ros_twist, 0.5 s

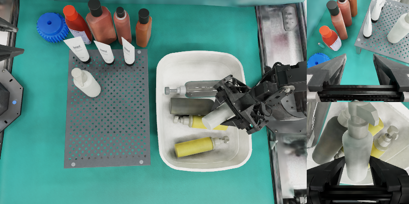R -54 -230 108, -22 28 -93, -83 -55 3, 41. L 80 261 278, 26 -68 -68, -93 -36 0, 46. Camera -127 -8 691, 18 -5 -98, 0 -100 5

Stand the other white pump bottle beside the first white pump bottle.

right_twist: {linear: {x: -0.007, y: 0.047, z: 0.046}, angular: {x: 0.05, y: 0.35, z: -0.61}}
right_gripper: {position: 0.000}
left_twist: {linear: {x: 0.000, y: 0.000, z: 0.000}, angular: {x: 0.00, y: 0.00, z: 0.00}}
left_gripper: {position: 0.047}
